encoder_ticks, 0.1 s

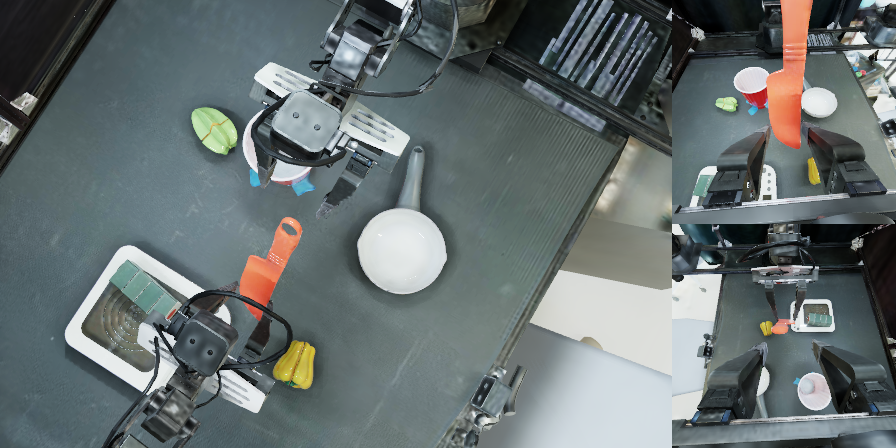R joints -1 -22 16 0 45 -1, -2 -56 342, 0 76 -65, 100 1 1, 56. L joints 0 -18 46 17 2 -17, -1 56 208, -1 -87 -50, -100 1 1, 37. Camera -118 66 1156, 8 -14 -99, -86 -50 0
2035,1802,2225,2052,2559,2039,56,2046,1838,2574,2237,2066,1854,37

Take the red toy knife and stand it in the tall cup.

2039,1799,2222,2051,2555,2043,55,2049,1845,2578,2253,2065,1839,0
